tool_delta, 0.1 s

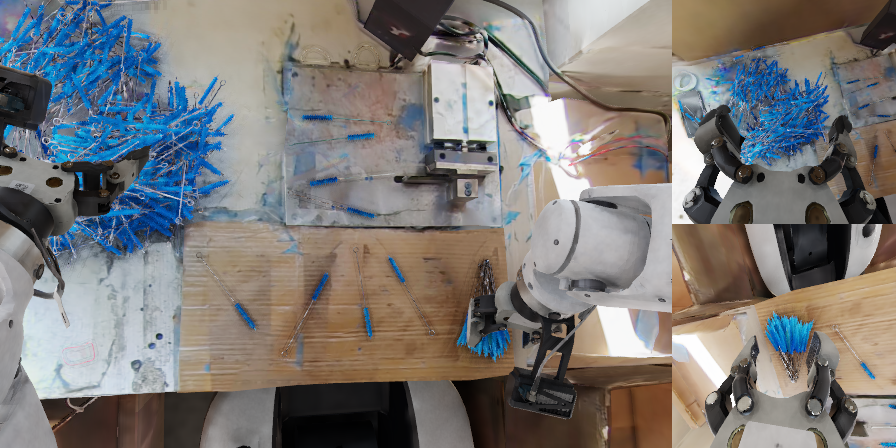R 333 677 -57, 3 90 -43, -97 13 21, 70. L -163 523 151, 16 60 78, 98 1 -21, 120. Camera 722, 17 98 13, 99 -17 0

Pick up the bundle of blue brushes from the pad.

R494501505500500500499
